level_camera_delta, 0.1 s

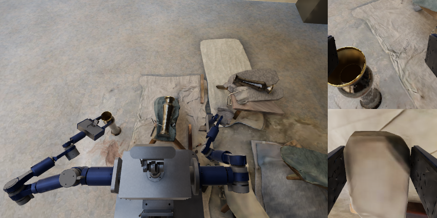R 358 1409 608, -2 99 13, -2 13 -99, 50. L -437 1086 534, 42 52 74, 85 7 -53, 76. Camera 1502, -1 87 50, 100 1 0

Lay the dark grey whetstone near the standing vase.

R496488501502500500459 L510496502498503501501
